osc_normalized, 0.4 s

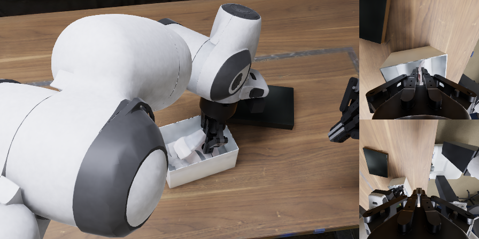R 370 -280 258, 0 43 -90, -100 1 0, 1. L 500 -89 51, -21 16 -96, -98 -7 20, 8. Camera 15 45 879, 56 -8 -83, -14 -99 0

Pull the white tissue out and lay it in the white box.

[0.000, 0.000, 0.000, 0.000, 0.000, 0.000, 1.00, 0.006, -0.005, -0.006, 0.000, 0.000, 0.000, 0.91]
